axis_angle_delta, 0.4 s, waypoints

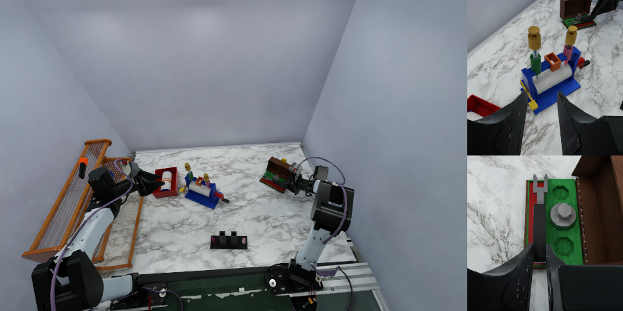R 414 -358 54, 61 70 -38, 77 -64 5, 15. L 359 214 251, 49 -87 -8, -87 -50 0, 33. Camera -111 -68 879, 67 -4 -74, -8 -100 -2

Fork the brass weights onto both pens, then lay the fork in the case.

right position: -0.1 0.1 -0.7; rotation: 0.71 -0.48 0.51 0.3; gripper: 0.0
left position: 0.0 0.0 -0.1; rotation: 0.79 -0.17 -0.59 0.4; gripper: 3.4
